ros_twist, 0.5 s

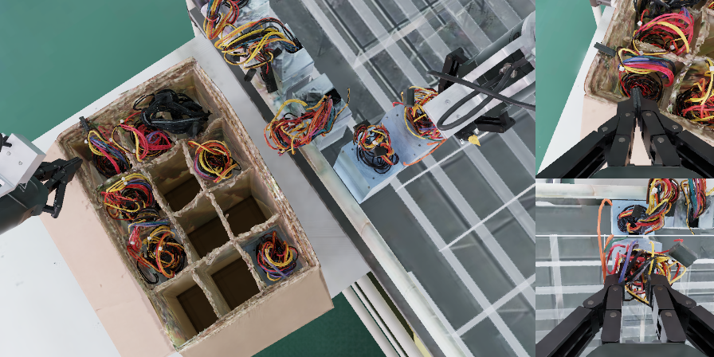R 379 -391 427, 6 24 -97, 98 18 10, 19. L 571 113 293, 30 -60 -74, -89 -45 0, 0. Camera 233 -63 1305, 19 -9 -98, -42 -91 0

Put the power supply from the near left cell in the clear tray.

right_twist: {linear: {x: 0.001, y: -0.002, z: -0.060}, angular: {x: 0.01, y: 0.03, z: 0.00}}
right_gripper: {position: 0.000}
left_twist: {linear: {x: 0.000, y: 0.000, z: 0.000}, angular: {x: 0.00, y: 0.00, z: 0.00}}
left_gripper: {position: 0.000}
